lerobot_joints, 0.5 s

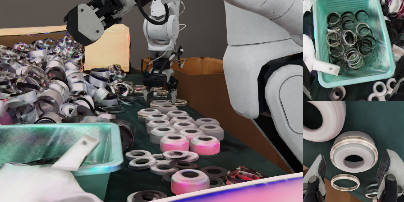R joints -44 -28 -4 -116 -46 10 62, 194 -238 26, 0 0 -100, 87 -50 0, 80. L joints 87 -76 -113 -116 58 -24 -64, 461 357 282, 80 -20 -57, -23 -97 2, 120. Camera 472 1114 317, -18 -96 -20, -98 18 0
{"right_j1.pos": -43.7, "right_j2.pos": -27.9, "right_j3.pos": -3.9, "right_j4.pos": -116.2, "right_j5.pos": -45.5, "right_j6.pos": 9.6, "right_j7.pos": 62.1, "right_grip.pos": 66, "left_j1.pos": 87.0, "left_j2.pos": -76.0, "left_j3.pos": -112.7, "left_j4.pos": -116.4, "left_j5.pos": 57.8, "left_j6.pos": -24.4, "left_j7.pos": -64.1, "left_grip.pos": 100}

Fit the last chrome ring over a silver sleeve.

{"right_j1.pos": -43.6, "right_j2.pos": -17.6, "right_j3.pos": -4.4, "right_j4.pos": -124.7, "right_j5.pos": -46.2, "right_j6.pos": 8.4, "right_j7.pos": 60.7, "right_grip.pos": 67, "left_j1.pos": 87.0, "left_j2.pos": -76.0, "left_j3.pos": -112.7, "left_j4.pos": -116.4, "left_j5.pos": 57.8, "left_j6.pos": -24.4, "left_j7.pos": -64.1, "left_grip.pos": 100}
